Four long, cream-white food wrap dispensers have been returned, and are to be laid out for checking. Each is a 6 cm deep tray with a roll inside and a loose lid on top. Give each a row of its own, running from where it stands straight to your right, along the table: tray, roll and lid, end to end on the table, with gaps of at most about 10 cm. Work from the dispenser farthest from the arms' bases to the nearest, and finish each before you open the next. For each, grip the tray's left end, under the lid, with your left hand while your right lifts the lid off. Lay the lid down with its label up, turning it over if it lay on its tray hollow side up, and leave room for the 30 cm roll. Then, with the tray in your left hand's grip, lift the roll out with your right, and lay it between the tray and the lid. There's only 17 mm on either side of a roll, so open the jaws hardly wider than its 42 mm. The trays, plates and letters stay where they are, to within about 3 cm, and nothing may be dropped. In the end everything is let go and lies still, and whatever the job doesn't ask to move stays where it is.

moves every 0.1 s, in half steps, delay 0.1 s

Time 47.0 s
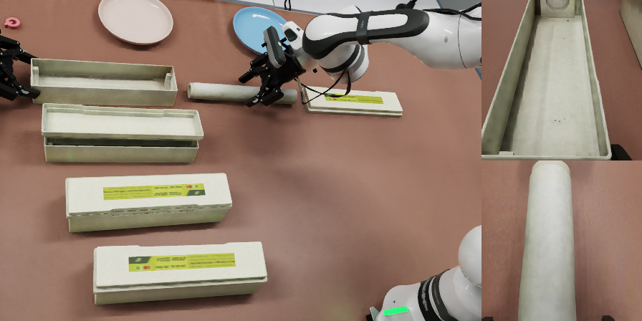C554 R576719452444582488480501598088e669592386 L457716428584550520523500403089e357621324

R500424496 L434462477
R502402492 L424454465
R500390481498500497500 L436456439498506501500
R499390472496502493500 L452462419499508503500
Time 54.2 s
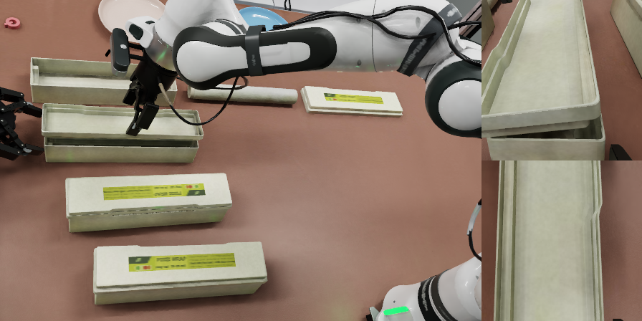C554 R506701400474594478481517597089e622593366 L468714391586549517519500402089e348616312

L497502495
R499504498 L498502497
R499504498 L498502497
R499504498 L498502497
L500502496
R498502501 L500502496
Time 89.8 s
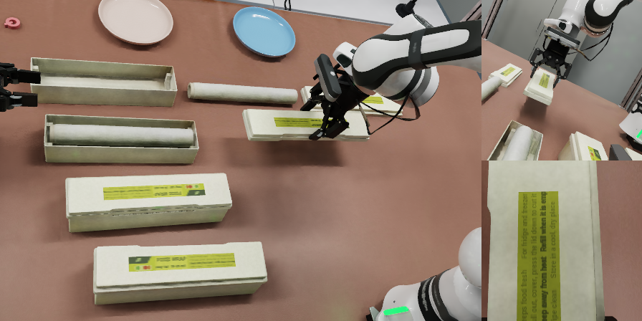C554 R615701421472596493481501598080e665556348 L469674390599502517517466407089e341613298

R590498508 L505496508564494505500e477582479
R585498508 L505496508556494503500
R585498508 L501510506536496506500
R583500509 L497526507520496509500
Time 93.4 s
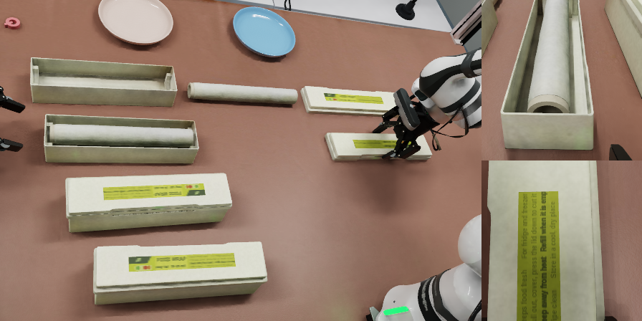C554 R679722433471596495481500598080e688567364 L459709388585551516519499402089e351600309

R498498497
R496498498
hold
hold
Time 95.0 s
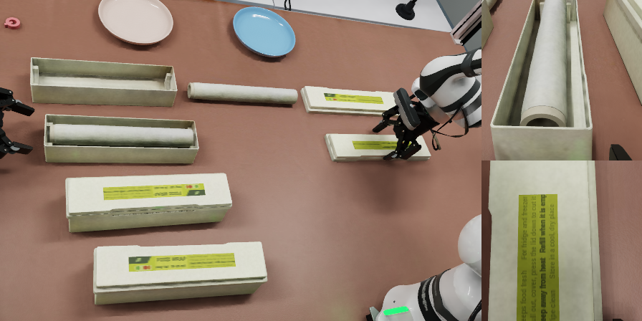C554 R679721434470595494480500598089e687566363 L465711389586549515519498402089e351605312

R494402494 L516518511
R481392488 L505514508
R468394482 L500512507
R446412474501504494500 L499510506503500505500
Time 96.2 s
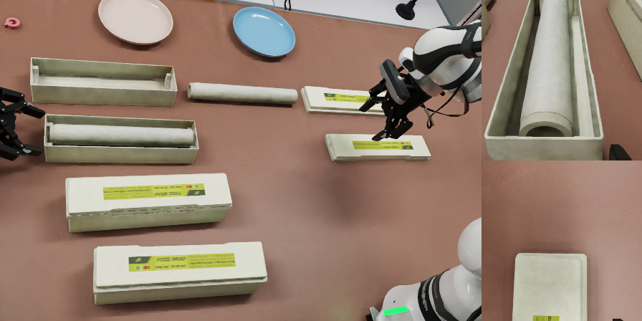C554 R653699429473596492477502597089e674555347 L468714390585550515518500402089e353607316

R409494474505508497500
R410492476505508497500
R410492476505508497500 L502500499
R410492476507508496500
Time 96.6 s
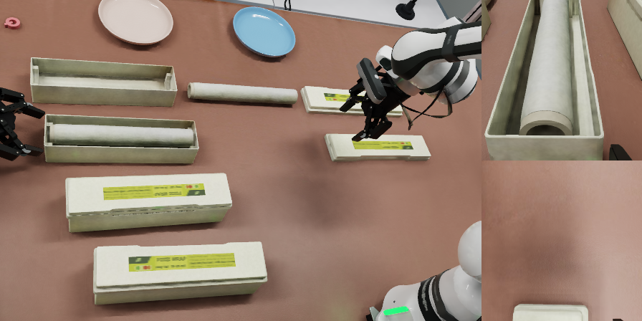C554 R638700426474596491477502597089e670555346 L468714390585550515518500402089e353608316

R410494476507508496500
R409494474507508496500 L503500501
R411496475505508497500 L504500500
R413496477504506495500 L504500500
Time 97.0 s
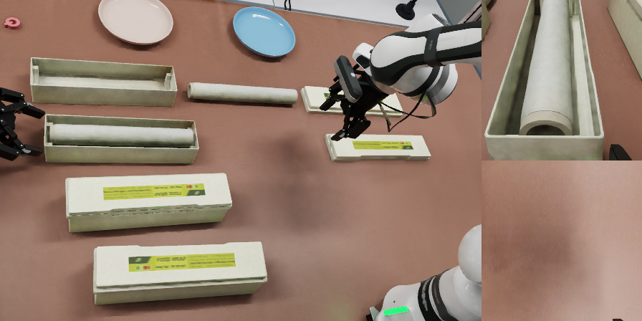C554 R623699423475596493478502598089e667555346 L468714390585550515518500402089e353608316

R414498478504506495500 L504502500
R413500481506506494500 L506504501
R411502485506504494500 L508506502
R407504487505504497500 L512508504
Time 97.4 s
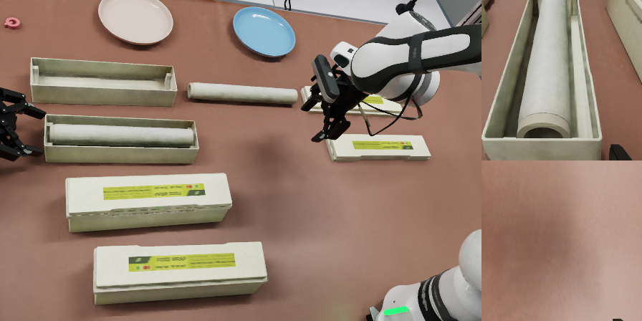C554 R610699418476597493479502598089e663555345 L469714390585550515518500402089e354608317

R402506490503504498500 L513508506
R401510493 L514510508
R398512495 L515510509
R395516494502504499500 L515510509
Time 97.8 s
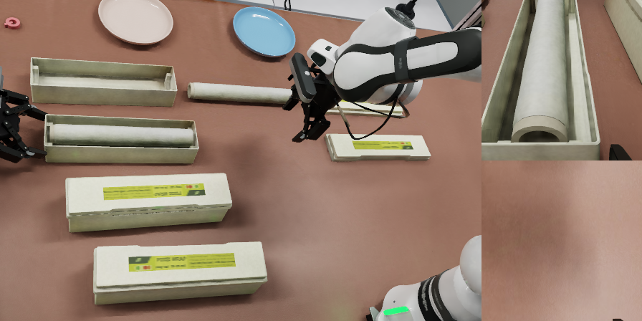C554 R595697414479598494479501598089e659556346 L470715390585551514517500401089e355608318

R395516494 L515510509
R393516494 L512508509
R394516495503504501500 L510506508
R395516494 L505504508
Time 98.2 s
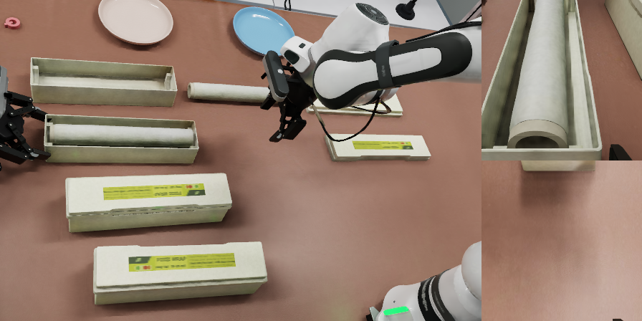C554 R582698411480598494479501598089e656558348 L472716390585551514517500401089e355609319

R396516496503504498500 L505502508
R395516494 L503502508
R395516494 L503502508
R396516492 L504502507
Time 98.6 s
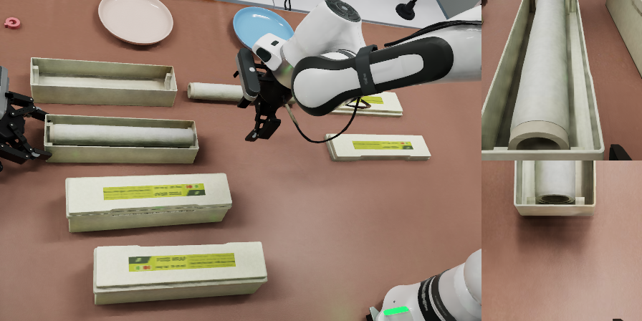C554 R568698409481598496480500598089e651561351 L472716390585551515517500401089e355610319

R399518492501504497500 L503502505
R399518492
R396516492
R395516490500504496500
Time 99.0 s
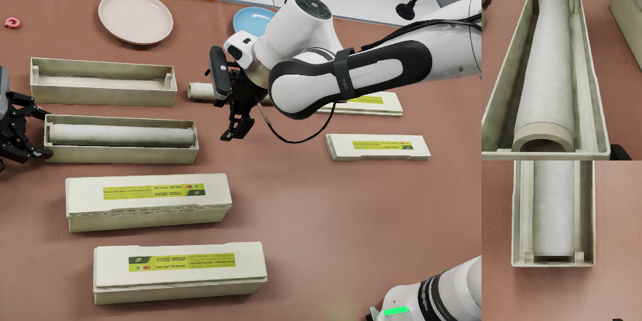C554 R554698406481598496480500598089e644565354 L472717391585550515518499402089e355611320

R395516490
R395518490
R393518491
R393518491501504497500
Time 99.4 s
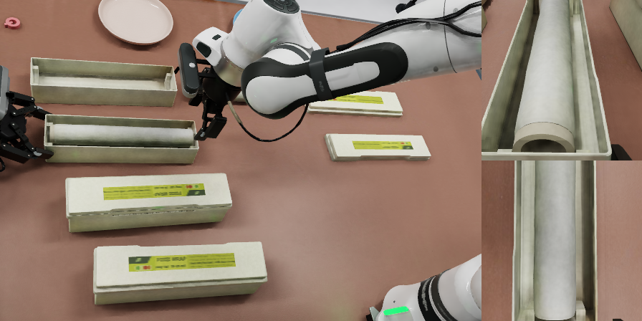C554 R539698403482598496480500598089e637570356 L473717391585550515518500402089e355612320

R393518491
R393518491502504496500
R399520492
R420520496
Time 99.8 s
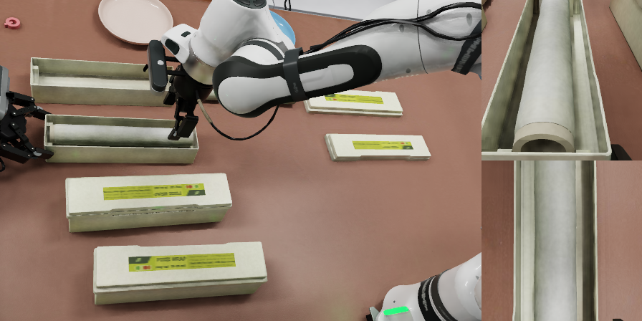C554 R526698401483599496481501598089e630575357 L473717391585550515518500402089e355612320

R430518497
R441518499501502497500
R446516500
R451514500
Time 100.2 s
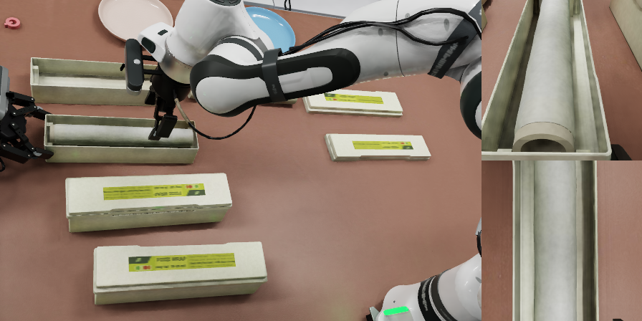C554 R517699399484599496481501598089e625581358 L473717391585550516518499402089e355612320

R459514502
R465514501
R468514498
R468514498
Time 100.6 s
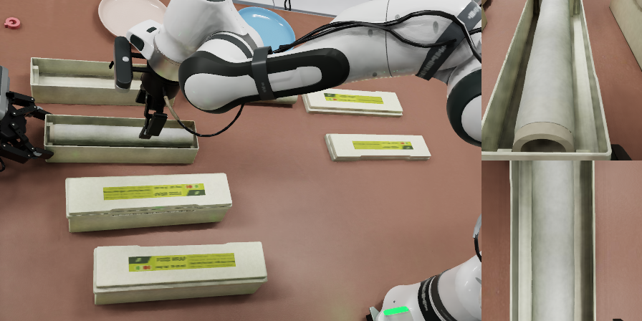C554 R512699399484599495481502598089e622584358 L473717391585550516518499402089e355612320

R467514497
R467514497503504498500
R470514497
R476514499
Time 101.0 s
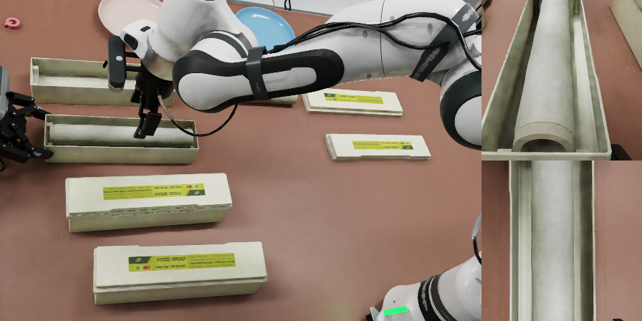C554 R509699398485599495481501598089e620585358 L473717391585550516518499402089e355612320

R481514500
R487514501
R489514502
R488512500
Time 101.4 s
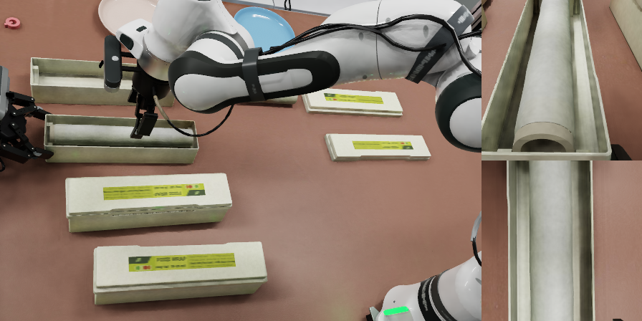C554 R509699398485599496482501598089e619586358 L473717391585550516518499402089e355611320

R490510499
R493504500
hold
hold
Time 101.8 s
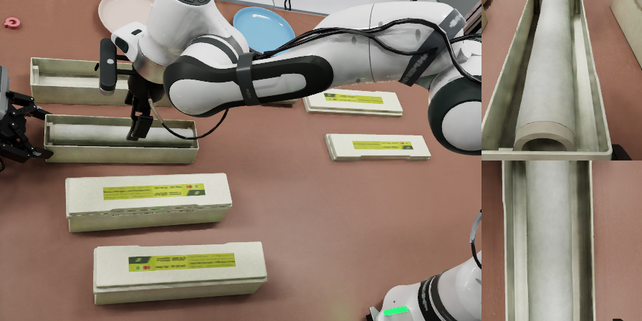C554 R507701398485599497482500598089e618588358 L472717391585550516518500402089e355611320

R503496501
R504498500 L502498496
R503498498 L502498496
R503498498 L502498496
R503498498
R503498498
R503498498
R503498498
R503498498
R503498498
R503498498
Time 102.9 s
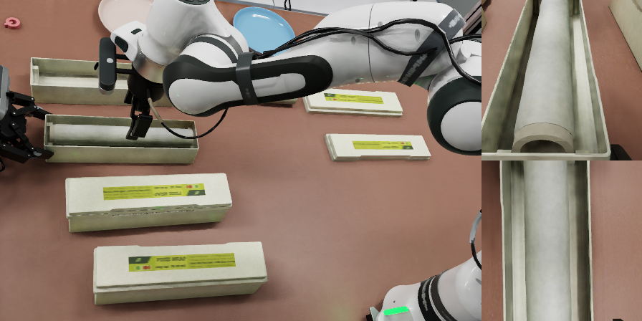C554 R507701398485599497482500598089e618588358 L473717391585550515518500402089e355611320

R503498498
R503498498
R503498498
R503498498
R503498498
R503498498500498500460 L500500500500498500460
R504498500500498500460 L500500500500498500460
R503498501500498500460 L500500500500498500460
R503498501500498500475 L498500501502498499460
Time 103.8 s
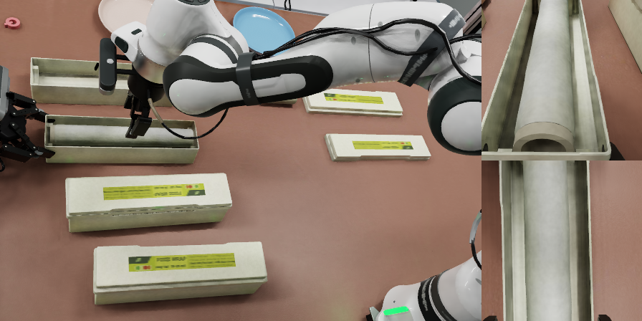C554 R507701398485599497482500598063e618588358 L473717391585550515518499402081e355611320

R502498499500498500492 L498500501502500499460
L498500501502500499460
hold
hold
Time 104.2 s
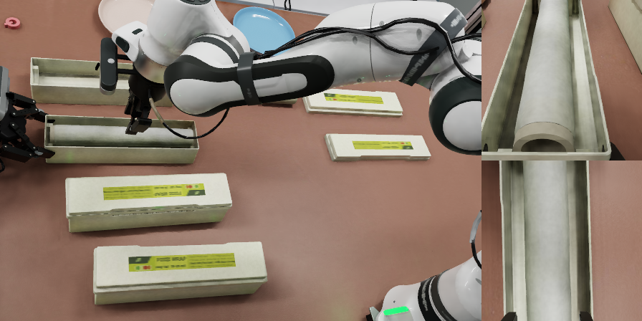C554 R507701398485599497482500598047e618588358 L472717391585550515518499402081e355611320

hold
hold
hold
hold
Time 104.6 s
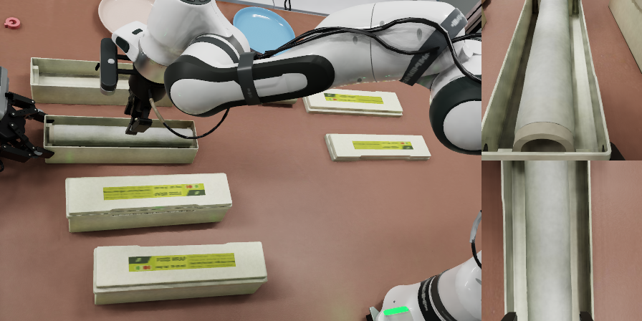C554 R507701398485599497482500598047e618588358 L472717391585550516518500402081e355611319

hold
hold
hold
hold
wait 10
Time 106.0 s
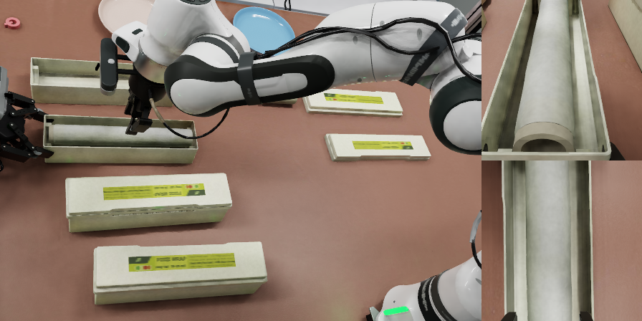C554 R507701398485599497481500598047e618588358 L472717391585550516518500402081e355611319

hold
hold
hold
hold
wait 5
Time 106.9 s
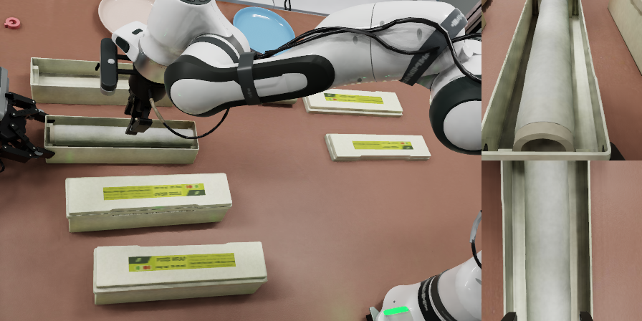C554 R508701398486599497481500598047e618588358 L473717391585550516518500402081e354612319

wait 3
R497512499
R496524498
R495534496
R492544495
R489538497
R487530501
R485520502
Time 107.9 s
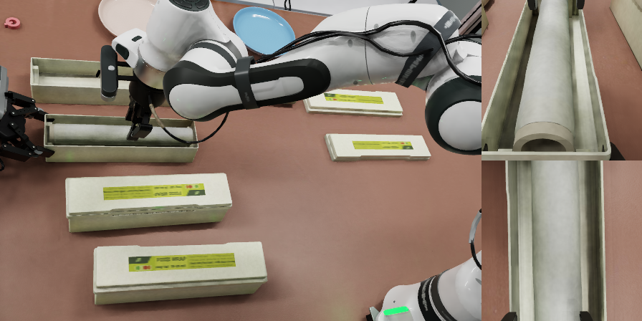C554 R509705397487599496481502598047e618589358 L472716391585550516518500402081e354612319

R484512505
R484510505
R484510505
R486512504
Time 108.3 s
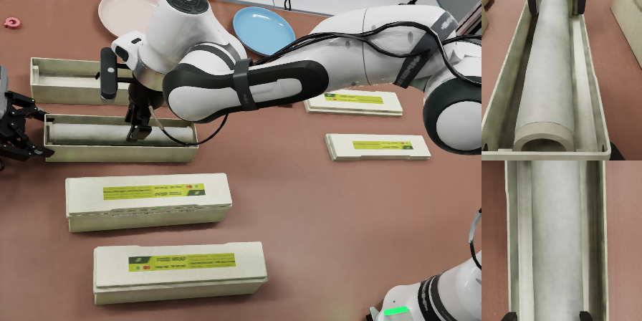C554 R508706397486599496481502598047e617590359 L472716391585550516518500402081e354612319

R489512505
R493508504
R495504508
R495502508
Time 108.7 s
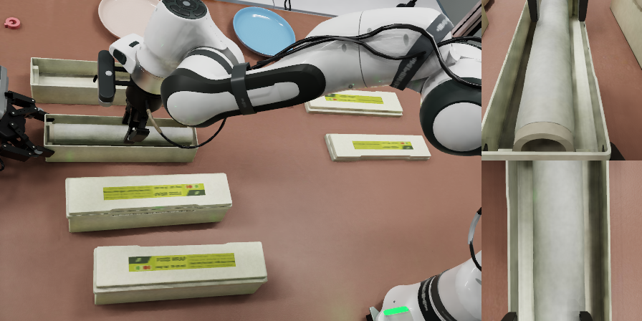C554 R507707396485599496481501598047e617591359 L472716391585550516518500402081e354612319

R496502509
R497504507
R498504504
R498504501
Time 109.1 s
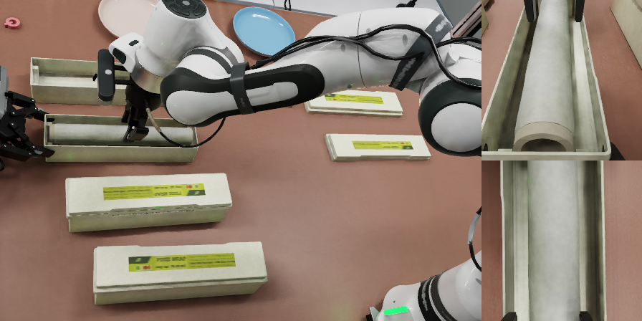C554 R507707397485599497481500598047e616591359 L472716391585550516518500402081e354612319

R498504501
hold
R500504500
hold
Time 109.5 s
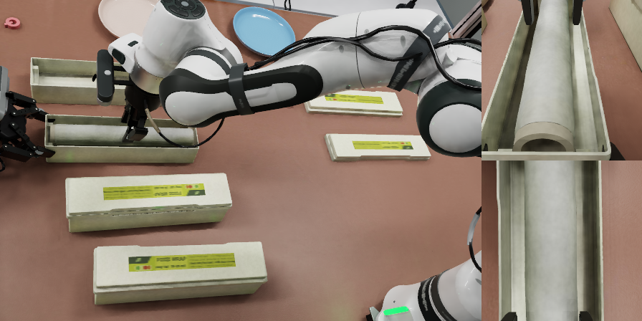C554 R506708397485599497481500598047e616592359 L473716391585550516518500402081e354612319

hold
R500502500
hold
R498506501
R497512499
R497516499
R497518499
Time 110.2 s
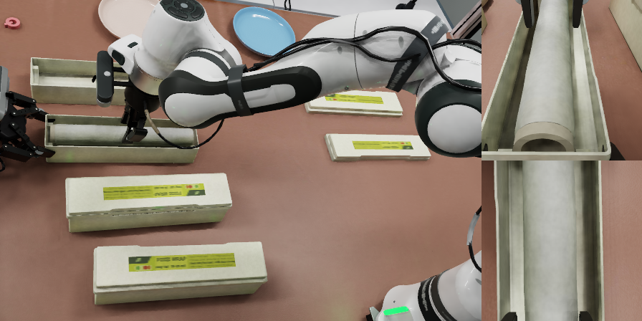C554 R506709397485599497482500598047e616592359 L473716391585550516518500402081e354612319

R497518499
R496516500
R496514500
R497516499
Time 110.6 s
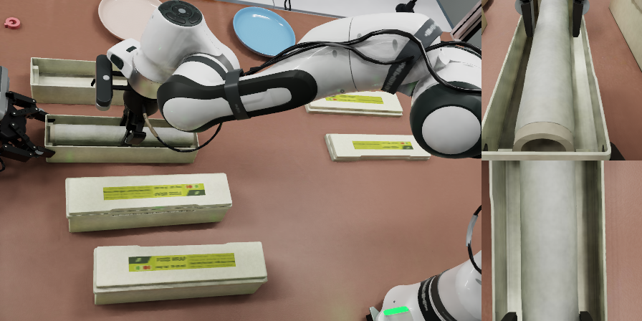C554 R506711397485599497482500598047e615594359 L473716391585550516518500402081e354612319

R497512499
R497508499
hold
hold
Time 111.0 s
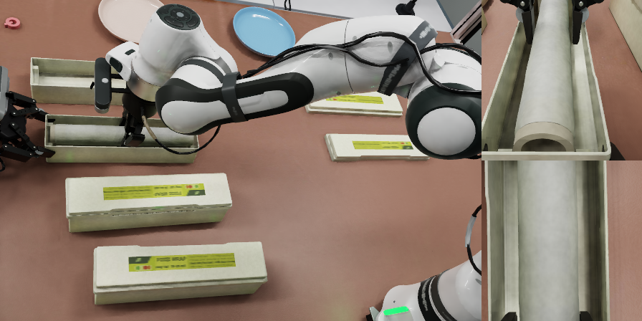C554 R506713397485599497482500598047e614595359 L473716391585550516518500402081e354612319

hold
hold
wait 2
R502500499500500500460
R502500499500500500460
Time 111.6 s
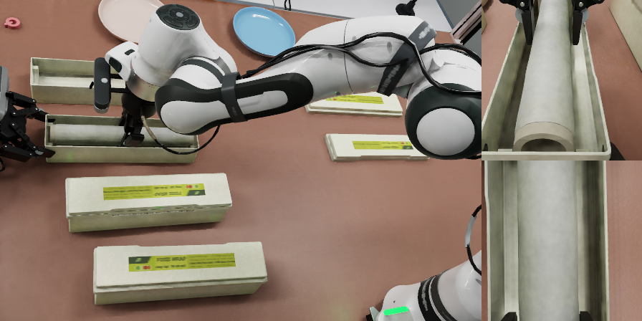C554 R505713397485599497482500598047e614595359 L473716391585550516518500402081e354612319

R502500499500500500460
R502500499500500500460
R502500499500500500460
R502500499500500500460
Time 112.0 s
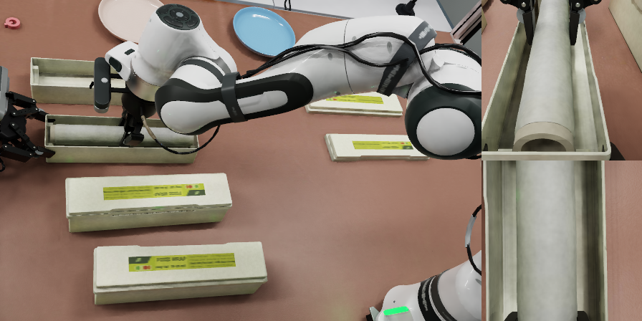C554 R505713397485599497481500598042e614595359 L473716391585550516518500402081e354612319

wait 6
R502484499
R502470499
R502444499
R502418499
R507392500
R515376498
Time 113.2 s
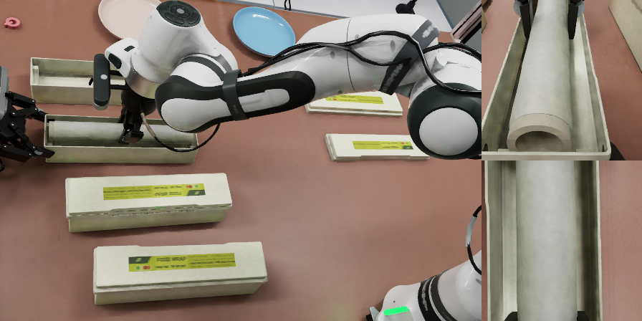C554 R505710398484599498482499598042e615593359 L472717391585550516518500402081e355611319

R544388499
R570408499495500496490
R597442501493500497490
R613466500492498498490
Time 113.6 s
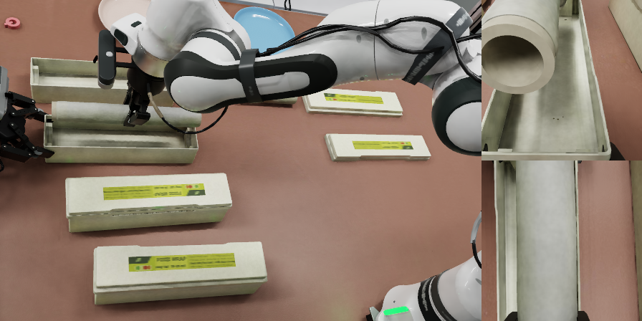C554 R507696401485599501482497598042e619586357 L472717391585550516518500402081e355611319

R619480499493496500490
R617484498494496501490
R614484495494496501490
R612482494494496501490
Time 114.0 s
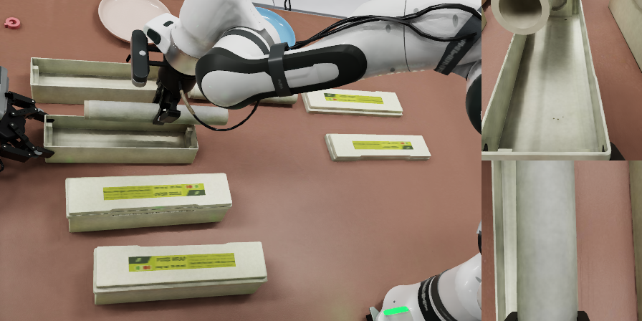C554 R522696404487599500483498598042e627578357 L472717391585550516518500402081e355611319

R610480495495496503490
R608478496495496503490
R609478498496496505490
R609478498496496505490
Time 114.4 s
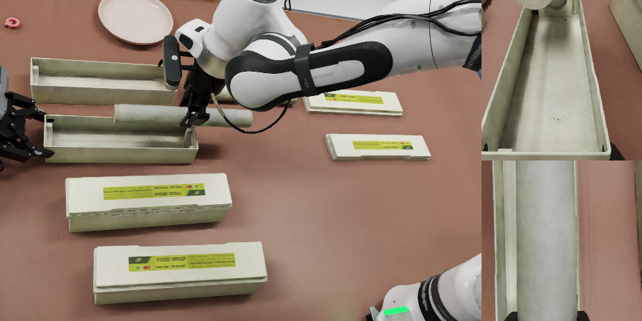C554 R537697407487599499482499598042e635572357 L472717391585550516518500402081e355611319

R609478498498496504490
R609478498
R607478497
R605478498
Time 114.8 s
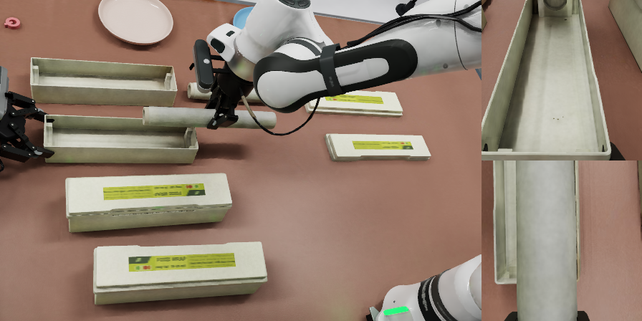C554 R554698410487599498482500598042e643566355 L472717391585550516518500402081e355611319

R606480500
R604480501
R604480501
R604480501
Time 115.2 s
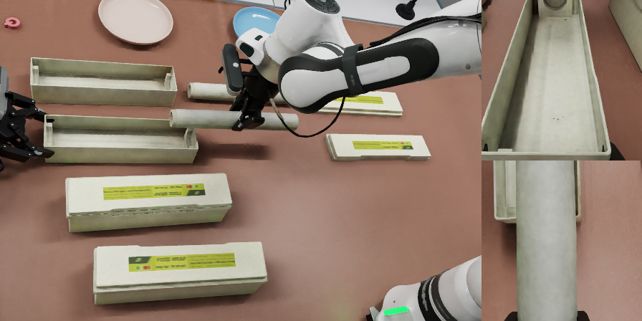C554 R569698413487599497482500598042e648562353 L472717391585550516518500402081e355611319

R603480502
R603482502
R595496502
R590510501
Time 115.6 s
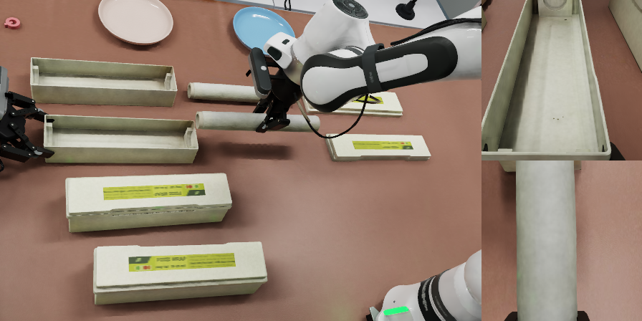C554 R583699415487599497482500598042e653560351 L472717391585550516518500402081e355611319

R566536497
R543550494
R521544492
R507548496
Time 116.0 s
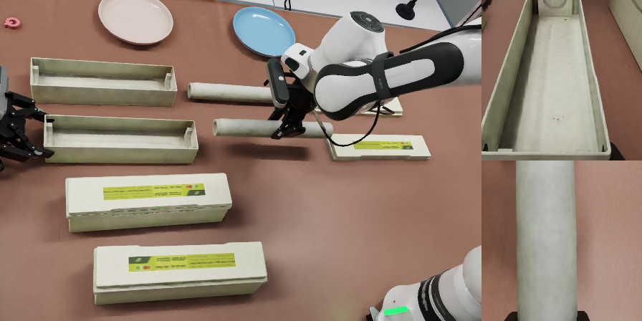C554 R592705415487599498482500598042e655560352 L472717391585550516518500402081e355611319

R500546500
R499544503
R500540504499494503490
R499534506
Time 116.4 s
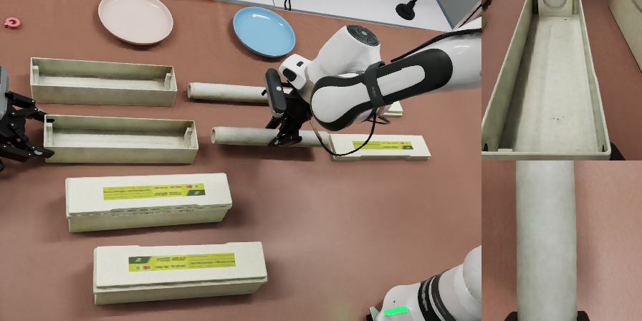C554 R592711414486599497483500599042e654562356 L472717391585550516518500402081e355611319

R500526507
R499520510
R497518511
R496518512
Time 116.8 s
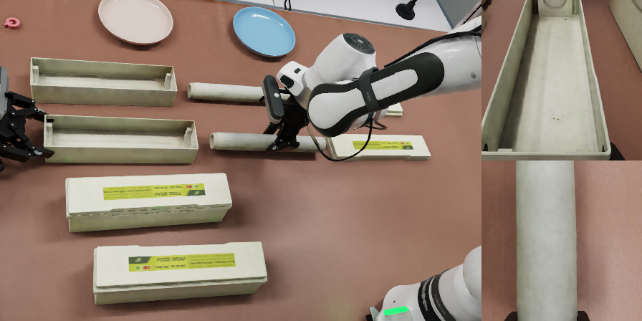C554 R593716414485599496483501598042e654564359 L472717391585550516518500402081e355611319

R495514510
R496508509
R496504509
R497502511
